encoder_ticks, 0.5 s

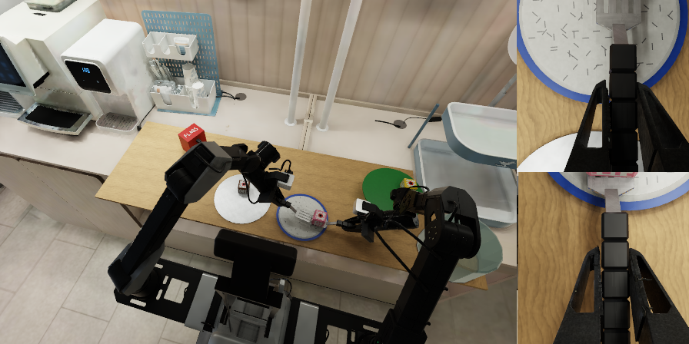R joints -3 132 -68 32 45 -94, 333 -223 87, 0 74 -68, 100 -2 -2, 16. L joints -33 139 -95 28 -36 54, 344 0 123, -5 -60 -80, -100 8 1, 16. Camera -95 -41 904, 56 15 -82, 26 -97 0
2012,3555,1278,2416,2564,974,16,1675,3625,963,2372,1641,2666,16

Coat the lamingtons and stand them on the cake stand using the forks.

1992,3553,1260,2451,2605,947,0,1702,3595,959,2414,1635,2690,0
